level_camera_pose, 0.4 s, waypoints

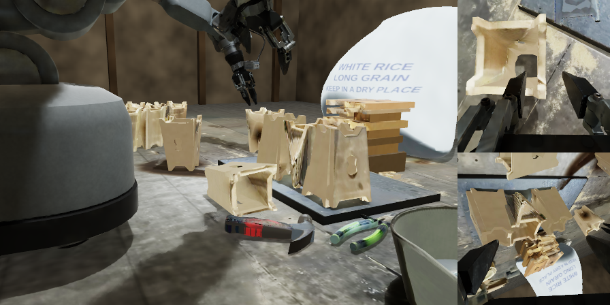R 72 -17 743, 21 73 65, -63 -41 66, 99. L 86 107 1403, 37 91 -19, -59 7 -80, 41. Camera 298, 0 21 98, 100 0 0
R518496436521573565437459566099 L521527601537591481441507420041

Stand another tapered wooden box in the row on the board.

R520493423515571569436454561099 L521527601537591481441507420042
